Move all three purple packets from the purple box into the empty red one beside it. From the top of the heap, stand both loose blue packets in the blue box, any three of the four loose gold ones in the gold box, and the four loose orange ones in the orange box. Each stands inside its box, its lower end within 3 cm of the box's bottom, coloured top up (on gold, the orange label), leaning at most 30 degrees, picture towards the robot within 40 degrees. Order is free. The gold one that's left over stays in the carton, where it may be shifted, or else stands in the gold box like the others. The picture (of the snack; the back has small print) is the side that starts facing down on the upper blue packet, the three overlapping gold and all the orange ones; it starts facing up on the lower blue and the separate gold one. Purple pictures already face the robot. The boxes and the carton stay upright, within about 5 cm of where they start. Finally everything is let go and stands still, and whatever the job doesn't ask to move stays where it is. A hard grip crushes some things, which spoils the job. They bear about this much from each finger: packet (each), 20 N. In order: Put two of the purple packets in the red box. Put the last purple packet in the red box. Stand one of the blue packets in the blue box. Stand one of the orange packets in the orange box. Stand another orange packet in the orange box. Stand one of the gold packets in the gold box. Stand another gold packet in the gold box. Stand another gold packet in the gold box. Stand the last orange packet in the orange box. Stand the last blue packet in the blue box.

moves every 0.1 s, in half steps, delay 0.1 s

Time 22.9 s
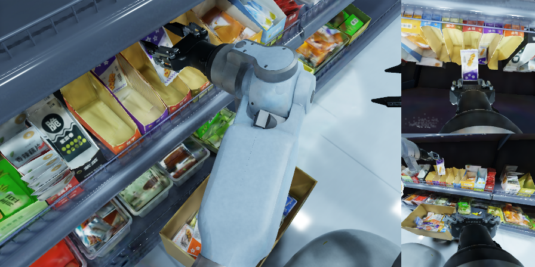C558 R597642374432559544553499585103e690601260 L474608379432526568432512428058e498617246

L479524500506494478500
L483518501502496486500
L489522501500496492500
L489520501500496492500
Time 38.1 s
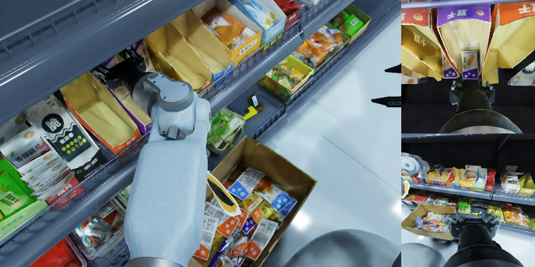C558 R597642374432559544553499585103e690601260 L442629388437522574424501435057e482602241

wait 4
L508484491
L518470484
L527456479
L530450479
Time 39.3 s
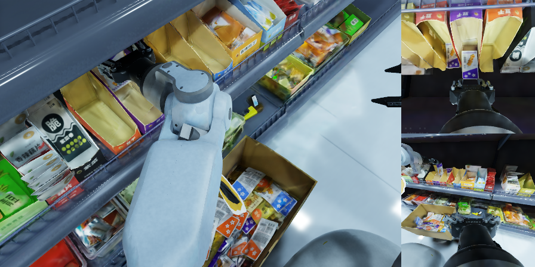C558 R597642374432559544553499585103e690601260 L449616379435524572426500433057e480600236

L548468465494494492500
L549470464494494492500
L548470465495494493500
L551472468495496493500
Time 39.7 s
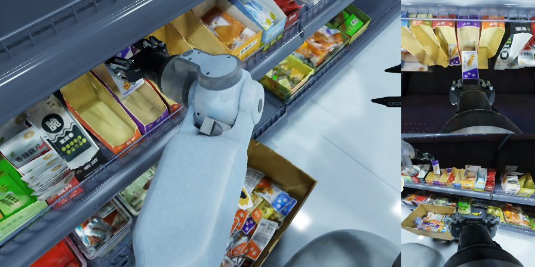C558 R597642374432559544553499585103e690601260 L457609371432531567430501428057e480600236

L544478472496498496500e516520504
L537482477497500497500e516524501
L541494497
L547496516
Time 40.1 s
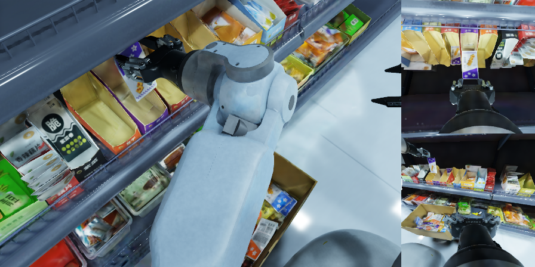C558 R597642374432559544553499585103e690601260 L464605366431534564432500427057e482603237

L552500531501506499500
L543502533
L533502530e527522533
L521502519e526524521
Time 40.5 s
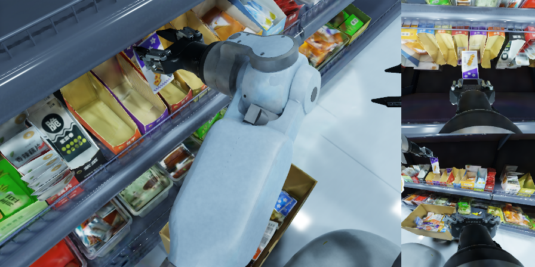C558 R597642374432559544553499585103e690601260 L473604371433534566430501428057e485605243

L515510513
L512508514499502499500
L516504515
L516504512e519516512
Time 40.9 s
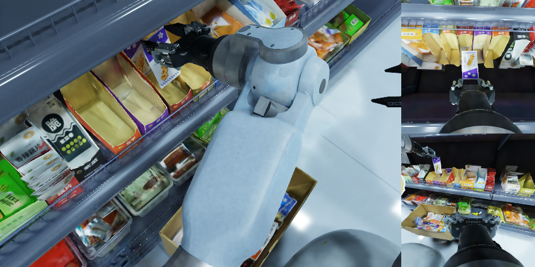C558 R597642374432559544553499585103e690601260 L476604374433534566430501429057e489608247

L515504511e520518513
L513508509
L510506509
L510504509
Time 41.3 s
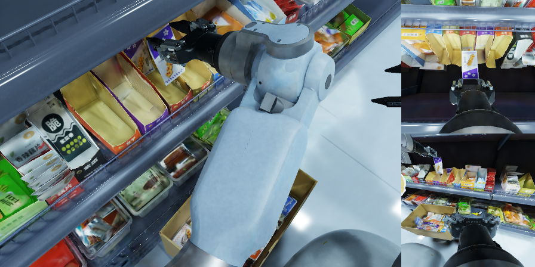C558 R597642374432559544553499585103e690601260 L478604376434534567429501429057e491609249

L509504508
L504504504
hold
hold
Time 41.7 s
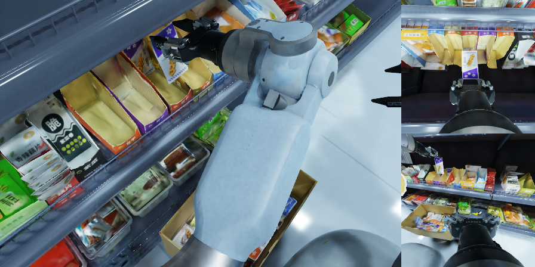C558 R597642374432559544553499585103e690601260 L480605377434534567429502429057e491609249

hold
L503510503503522494500
L503516506505542488500
L491514495506548487500
L498514496505548486500
L497516494505548486500
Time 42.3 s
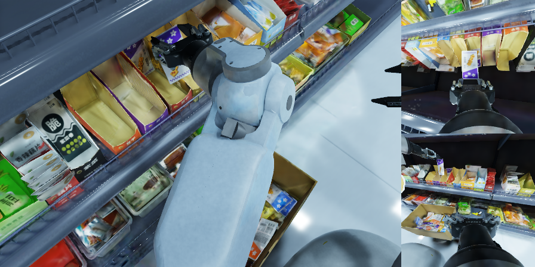C558 R597642374432559544553499585103e690601260 L481607379459536584412510453057e483605234

L494516497506548484500
L476522503504528490500
L466524510503510497500
L482526514
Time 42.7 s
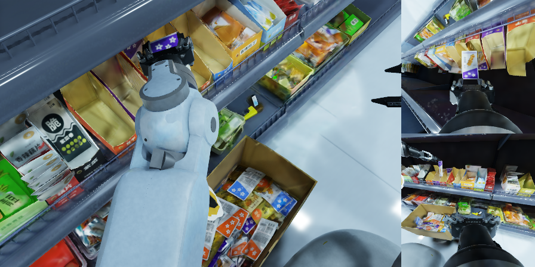C558 R597642374432559544553499585103e690601260 L480611379486535593404519479057e478598220

L481528509
L483524506
L482524505
L485528511497498503500
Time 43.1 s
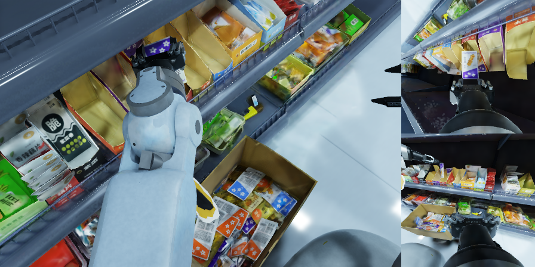C558 R597642374432559544553499585103e690601260 L476615381487535593404519480057e478598221

L487532518496498507500
L479532535493480510500
L464530548491462510500
L477524555490460508500
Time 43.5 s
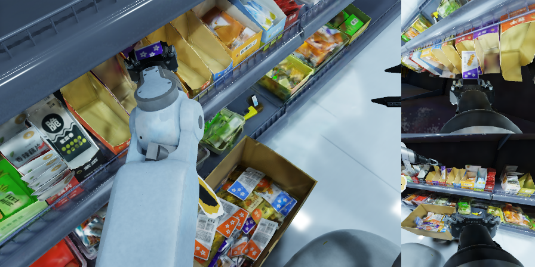C558 R597642374432559544553499585103e690601260 L470621386475537589406512468057e480601228

L473524548490460508500
L472520537492462506500
L477520531493466505500
L474518525493464505500
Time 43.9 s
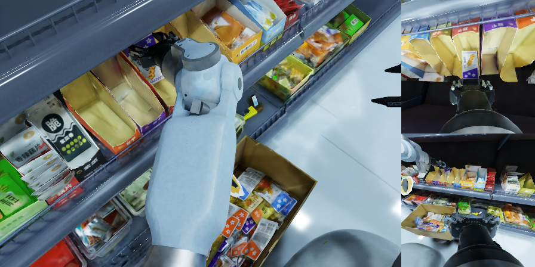C558 R597642374432559544553499585103e690601260 L464625394449540576418505443057e488606248

L474518525492464503500
L490512517494480500500
L495506506499494499500
L494502497
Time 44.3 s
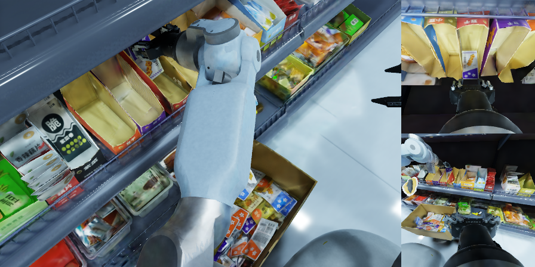C558 R597642374432559544553499585103e690601260 L461628399435542564430501429057e495607261

hold
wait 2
L499506499
L499512499
L500516500
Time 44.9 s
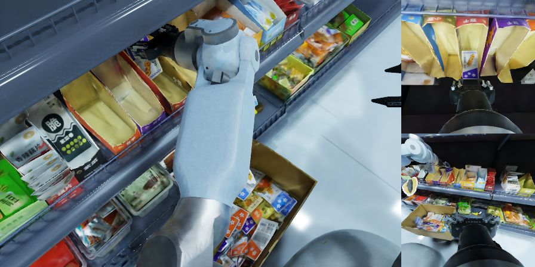C558 R597642374432559544553499585103e690601260 L460628398435542564430501428057e495607261

L500512500
L501512501e487488499
L501512501e486486501
L499510499
